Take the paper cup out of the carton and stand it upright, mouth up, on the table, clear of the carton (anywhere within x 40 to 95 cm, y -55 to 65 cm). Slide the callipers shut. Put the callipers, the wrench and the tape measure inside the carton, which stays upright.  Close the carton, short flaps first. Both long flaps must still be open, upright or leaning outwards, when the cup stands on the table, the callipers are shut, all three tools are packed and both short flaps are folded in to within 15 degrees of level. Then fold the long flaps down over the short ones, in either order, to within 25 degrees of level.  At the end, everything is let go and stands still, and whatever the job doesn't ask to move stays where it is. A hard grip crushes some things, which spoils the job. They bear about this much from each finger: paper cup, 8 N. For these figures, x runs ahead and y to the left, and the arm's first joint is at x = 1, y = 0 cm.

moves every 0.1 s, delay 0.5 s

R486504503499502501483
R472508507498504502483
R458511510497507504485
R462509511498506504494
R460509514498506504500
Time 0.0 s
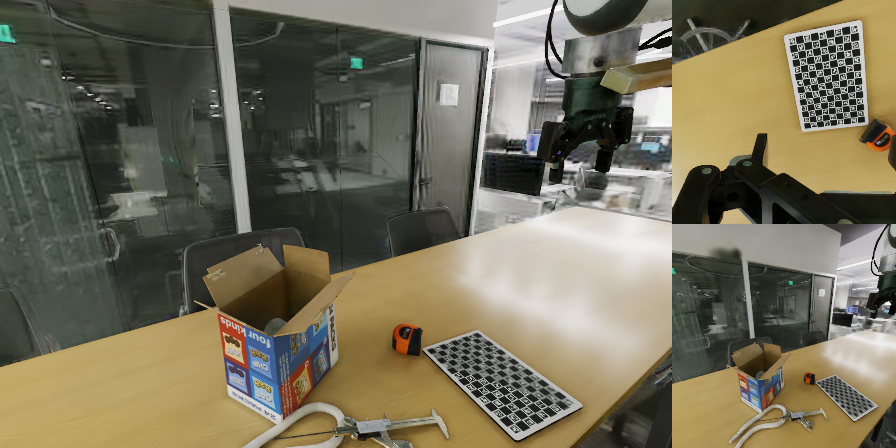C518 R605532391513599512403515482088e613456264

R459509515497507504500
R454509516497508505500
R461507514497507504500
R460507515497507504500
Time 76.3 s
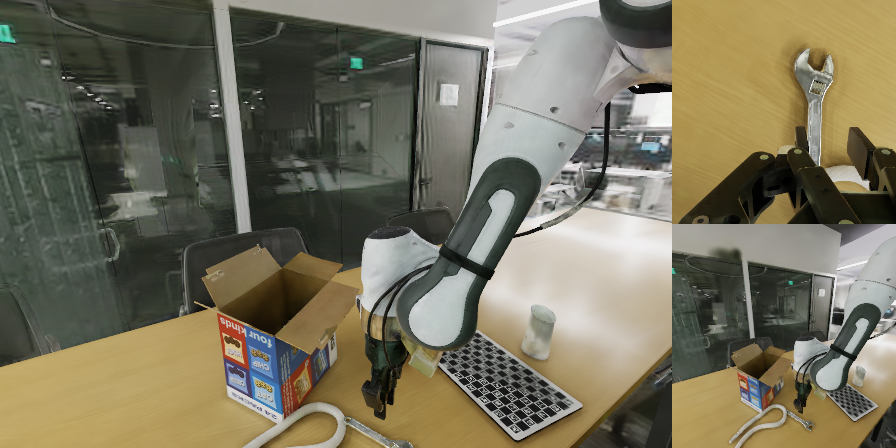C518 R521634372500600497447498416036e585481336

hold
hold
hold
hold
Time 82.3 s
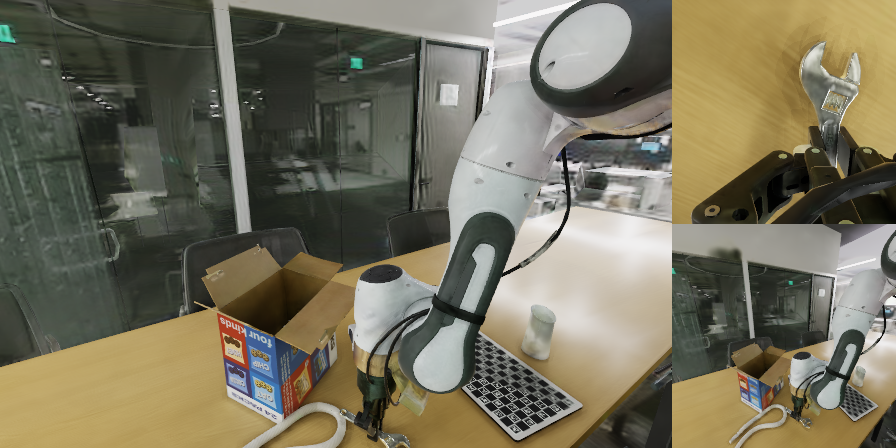C518 R515646374498600501448500415016e578490341

R515450489499473497490
R514453491499472498490
R512453492499472498490
R512452493500472498490
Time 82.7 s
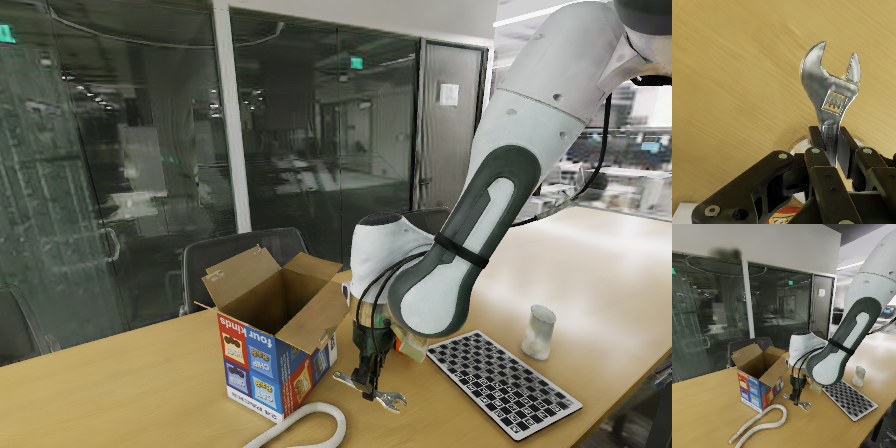C518 R515623375497600502460501408016e587477333

R512452493501472498490
R512452493501471498490
R512452494501471497490
R510454496501471497490
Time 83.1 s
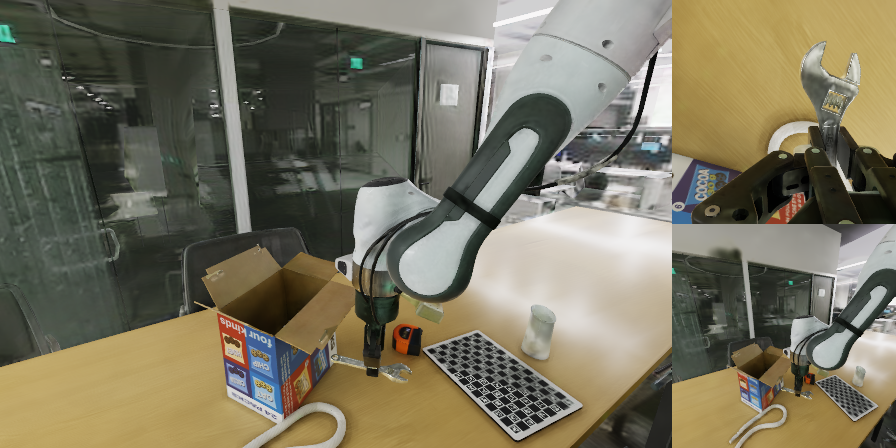C518 R516610374497600502486502401016e593469325

R508456499501472497490
R504460504501472498490
R499463509501472498490
R491468518501471499490
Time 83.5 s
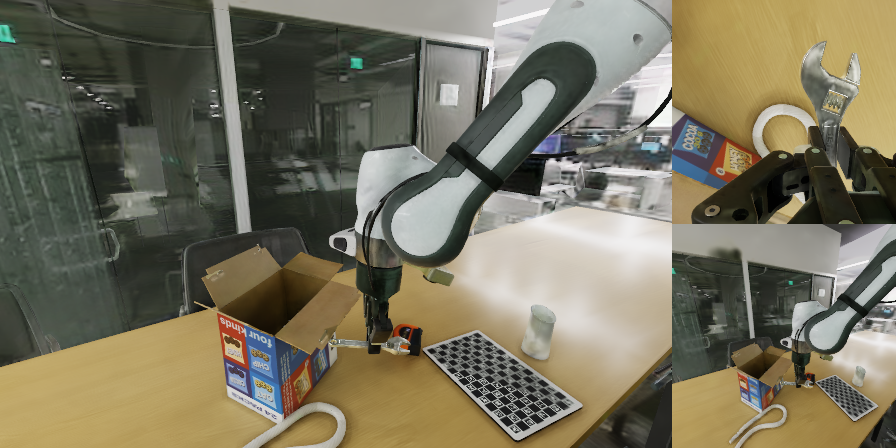C518 R516598374495600502514503401016e596464316

R485472523500471500490
R478479530499472500490
R473485535498473500490
R474492529497479501490e503520544
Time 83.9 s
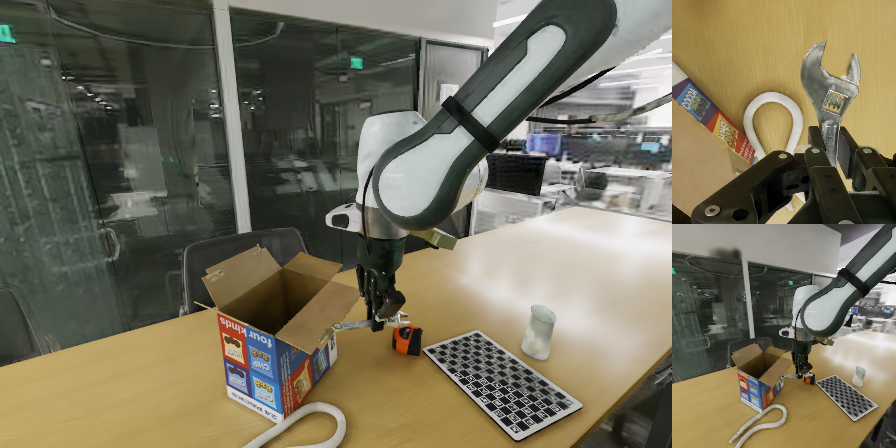C518 R516587375496600504541505409016e596460309

R471497531495479501490e500525548
R471499534496478501490
R473497531497480500490
R471496534497479501490
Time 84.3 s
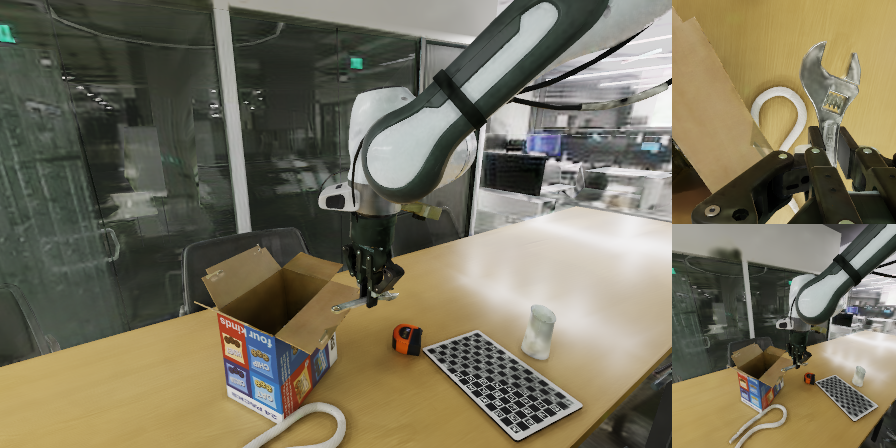C518 R512580383497600507564508423016e596461311

R470496536497478500490
R473496532497481500490
R470497535497480500490
R469497537498478501490
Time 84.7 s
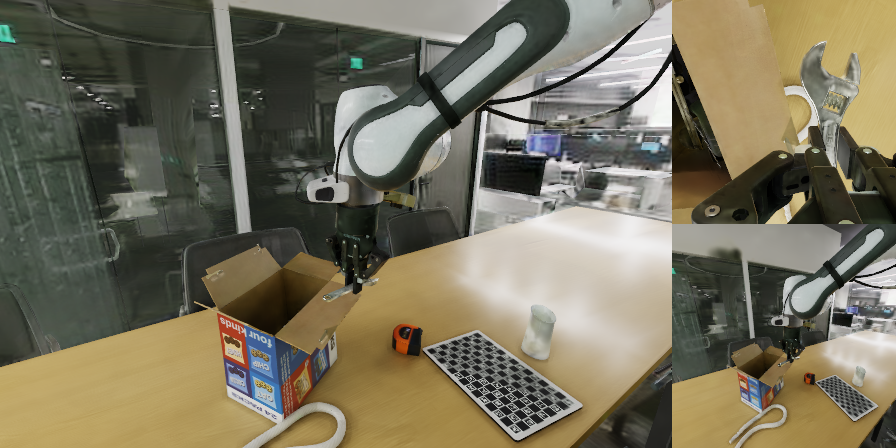C518 R506580392495600506577508437016e597467322

R472497532498481501490
R470499533498479501490
R468500534498476500490
R474500526498481500490
